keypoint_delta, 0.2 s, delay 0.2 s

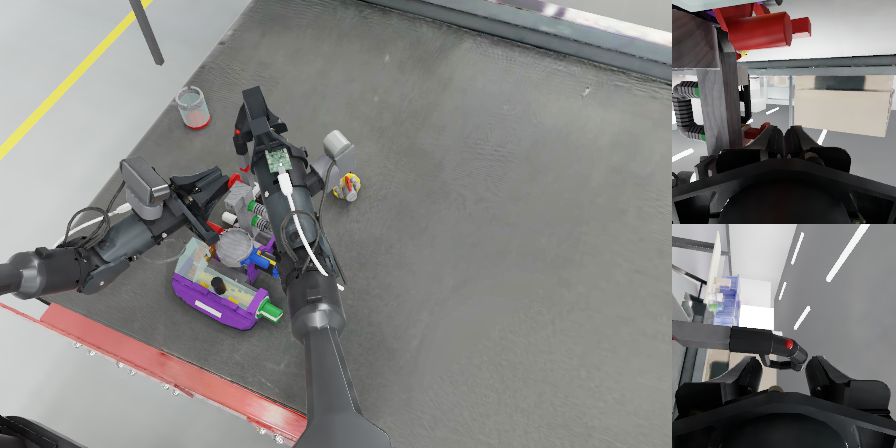R -100 472 439, -31 -18 93, -7 -97 -21, 39. L -182 612 427, 71 8 70, -70 0 71, 0. Camera 760, 0 87 49, 100 0 0

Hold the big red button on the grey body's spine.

R499503496509466496514541513 L499500501501500499500500498
